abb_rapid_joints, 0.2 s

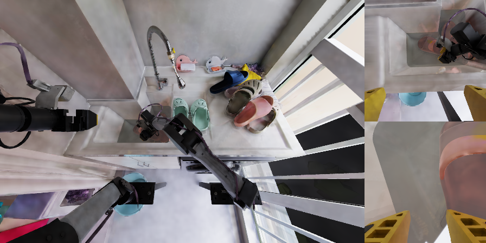R joints 49 165 121 -21 -29 -2, 320 265 -133, -13 60 -79, 82 -39 -43, 41. L joints 41 71 77 -74 19 37, 232 357 249, 49 -1 -87, -1 -100 1, 94. Camera 53 -1 556, 49 0 -87, 0 -100 0
T_ROB_R: MoveAbsJ [49.3,165.1,121.3,-21.5,-29.2,-2.2], vmax, fine, tool0;
T_ROB_R: g_MoveTo 40.9;
T_ROB_L: MoveAbsJ [40.5,70.5,77.4,-73.7,19.1,36.9], vmax, fine, tool0;
T_ROB_L: g_MoveTo 93.9;

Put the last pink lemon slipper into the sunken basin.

T_ROB_R: MoveAbsJ [47.7,148.4,106.2,-20.6,-26.0,-1.5], vmax, fine, tool0;
T_ROB_R: g_MoveTo 41.8;
T_ROB_L: g_MoveTo 94.0;
